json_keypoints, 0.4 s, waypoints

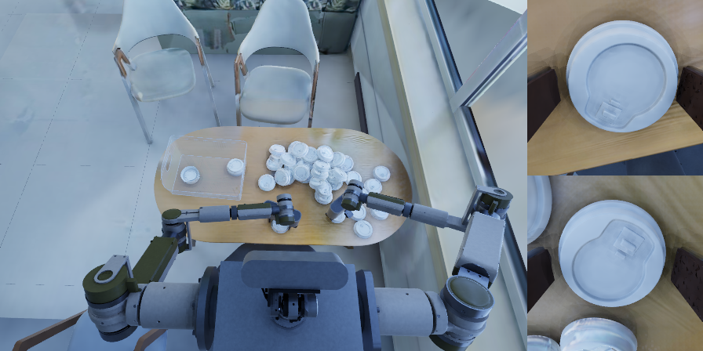R 402 -261 24, 0 1 -100, -64 77 1, 84. L 351 -12 19, 1 1 -100, -33 -94 -1, 84. Camera -18 35 1268, 43 2 -90, 3 -100 -1
{"right": {"points": [402.0, -262.0, 143.5, 435.3, -301.0, 23.2, 368.5, -221.4, 23.8]}, "left": {"points": [350.8, -12.9, 139.5, 334.2, -60.9, 18.9, 368.6, 37.2, 20.0]}}

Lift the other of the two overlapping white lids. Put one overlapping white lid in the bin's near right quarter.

{"right": {"points": [401.8, -261.9, 139.8, 435.2, -301.0, 19.5, 368.3, -221.4, 20.0]}, "left": {"points": [350.9, -12.4, 135.9, 334.0, -60.8, 15.6, 369.0, 37.2, 16.2]}}
